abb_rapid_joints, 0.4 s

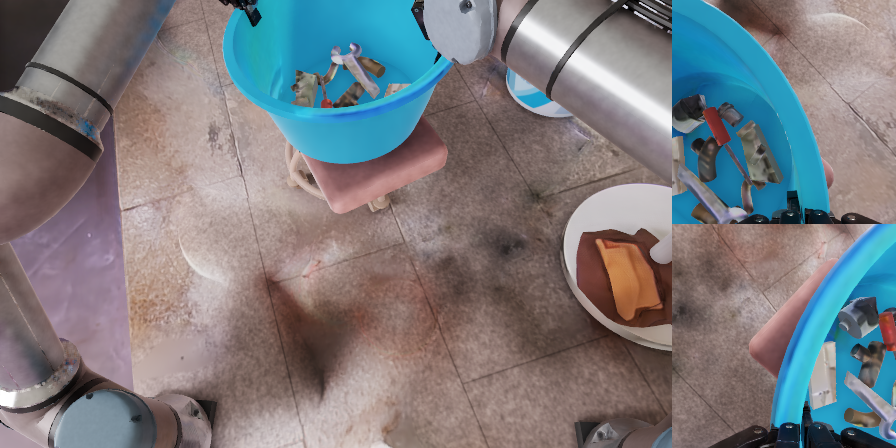R joints -50 -99 -80 -79 93 60, 546 -85 369, 14 17 -98, 32 93 20, 4. L joints 71 -64 54 -80 -102 0, 658 233 369, -8 -20 -98, 32 92 -21, 4. Camera -2 -11 874, 45 13 -88, 6 -99 -11
T_ROB_R: MoveAbsJ [-49.9,-98.8,-80.4,-78.5,93.1,60.3], vmax, fine, tool0;
T_ROB_R: g_MoveTo 4.4;
T_ROB_L: MoveAbsJ [70.5,-64.1,54.4,-79.7,-101.9,0.4], vmax, fine, tool0;
T_ROB_L: g_MoveTo 4.2;

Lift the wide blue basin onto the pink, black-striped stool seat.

T_ROB_R: MoveAbsJ [-50.0,-98.8,-84.5,-74.1,93.0,60.3], vmax, fine, tool0;
T_ROB_R: g_MoveTo 0.2;
T_ROB_L: MoveAbsJ [70.6,-64.9,59.7,-84.5,-101.9,0.4], vmax, fine, tool0;
T_ROB_L: g_MoveTo 0.0;
